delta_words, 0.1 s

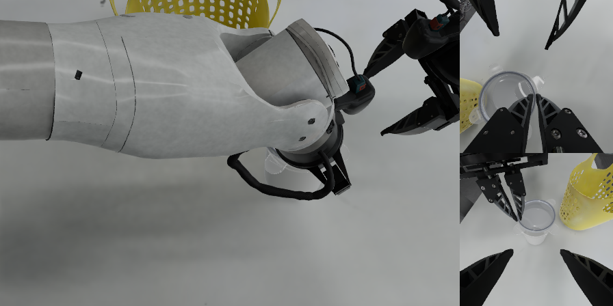R 197 623 362, -57 82 -12, -20 0 98, 82. L 111 644 300, 30 94 17, 46 1 -89, 5. Camera 809, 0 91 42, 100 0 0

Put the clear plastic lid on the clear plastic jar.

R right 0 tipaway 0 L right 6 tipaway 0 close 5
